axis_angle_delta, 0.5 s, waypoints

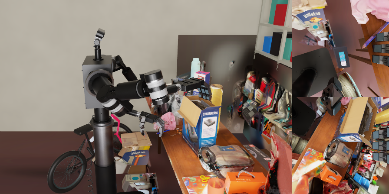R 518 -232 475, 3 8 -100, -98 18 -2, 114, tips -112 -40 144, -161 -173 131, -137 -196 131, -109 -214 123. L 334 205 27, -23 -5 -97, 91 33 -24, 114, tips -111 44 143, -159 172 128, -134 194 124, -109 213 112. Base. Camera 94 -1651 1027, 11 93 -34, 99 -12 0

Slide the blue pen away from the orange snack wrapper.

right position: 0.0 0.0 0.0; thumb: 0.0 0.0 0.0; index: 0.0 0.1 0.0; middle: 0.1 0.1 0.0; ring: 0.0 0.0 0.0
left position: -0.6 -0.2 0.5; rotation: -0.32 0.85 0.42 0.7; gripper: 11.4; thumb: 0.1 0.1 0.0; index: 0.0 0.0 0.0; middle: 0.0 0.0 0.0; ring: 0.0 0.0 0.1
base: 0.0 0.0 0.0
